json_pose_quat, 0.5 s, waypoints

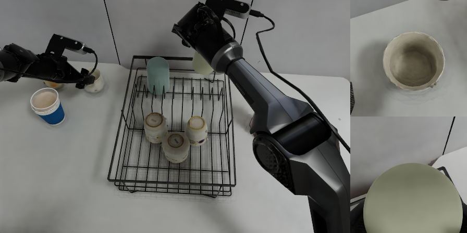R 537 -78 219, 64 -16 -75, -34 -94 -9, 59. L 509 295 107, 58 -22 -79, -35 -94 0, 90. Camera 2 -28 686, 55 4 -84, 7 -100 0
{"right": {"position": [0.537, -0.078, 0.219], "rotation": [0.022, 0.918, -0.177, 0.354], "gripper": 0.059}, "left": {"position": [0.509, 0.295, 0.107], "rotation": [0.058, 0.930, -0.170, 0.321], "gripper": 0.090}}

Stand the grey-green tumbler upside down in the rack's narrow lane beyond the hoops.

{"right": {"position": [0.543, -0.075, 0.169], "rotation": [0.042, 0.925, -0.167, 0.338], "gripper": 0.048}, "left": {"position": [0.530, 0.288, 0.077], "rotation": [0.058, 0.930, -0.170, 0.320]}}
